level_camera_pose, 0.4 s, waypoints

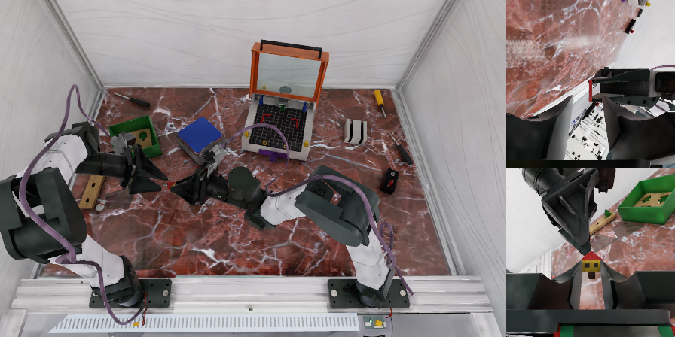R -190 715 371, -93 -2 36, 30 50 81, 25. L -242 711 382, 79 58 20, 51 -80 32, 39. Camera 857, 1 86 51, 100 -1 0
R452679343407498536530550581025 L440678345579558520551420532039

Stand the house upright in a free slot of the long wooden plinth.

R453680343407499537532550580000 L445681347579558521551419531039
